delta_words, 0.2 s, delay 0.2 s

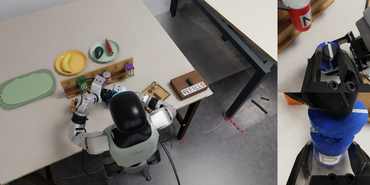R -161 1067 635, -91 38 18, 20 1 98, 48. L -162 988 636, 41 58 70, 86 0 -51, 22. Camera 1104, 0 84 54, 100 -1 0

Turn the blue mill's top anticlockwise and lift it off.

R right 0 open 12 L left 30 up 3 near 26 tipaway 0 close 22
